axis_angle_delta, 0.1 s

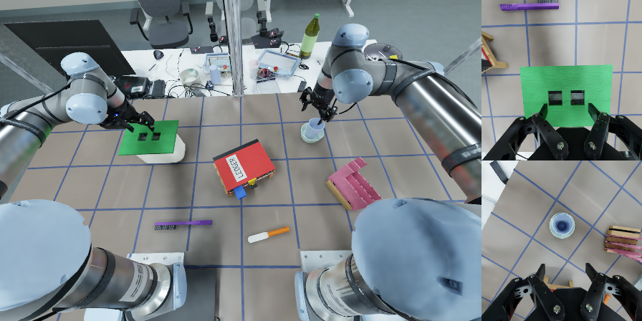R 634 -313 240, -1 0 -100, -81 -58 1, 87. L 616 417 222, 0 0 -100, 0 100 0, 88. Camera 181 -34 810, 42 3 -91, -2 -100 -5

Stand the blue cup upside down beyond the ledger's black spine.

right position: 4.5 -5.8 -7.3; rotation: 0.00 -0.02 -1.00 24.3; gripper: 8.8
left position: 0.0 0.0 0.0; gripper: 8.8
